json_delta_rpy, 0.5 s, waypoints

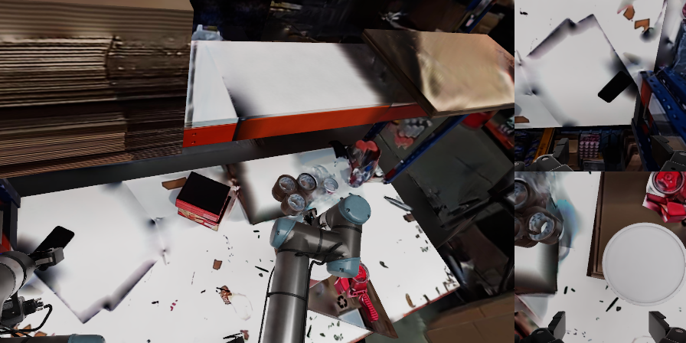R 264 -505 339, 14 -8 -99, -99 -3 -14, 88. L 377 246 441, 51 1 -86, 0 100 1, 88. Camera 46 17 1204, 46 -40 -79, -36 -90 25

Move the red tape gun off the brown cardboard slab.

{"right": {"position": {"x": -69.0, "y": -124.9, "z": -38.9}, "rotation": {"roll": 4.4, "pitch": 4.8, "yaw": -39.7}}}
